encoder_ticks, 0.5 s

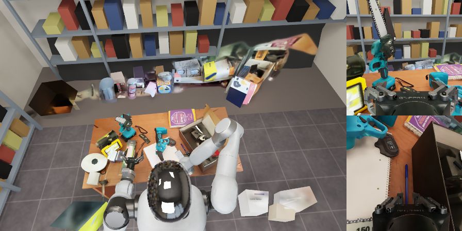R joints 26 72 -113 118 121 7 69, 423 -132 44, 60 -12 -79, 37 -84 40, 20. L joints 108 -74 -35 -129 -16 14 -2, 428 227 177, 96 -12 -25, -13 -99 0, 102. Camera -140 -8 1393, 56 -3 -83, -8 -100 -1
2349,2864,758,3389,3420,2127,2829,20,3282,1210,1649,578,1866,2204,2027,102

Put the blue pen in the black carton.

2315,2876,753,3319,3415,2117,2798,15,3282,1210,1649,578,1866,2204,2027,102
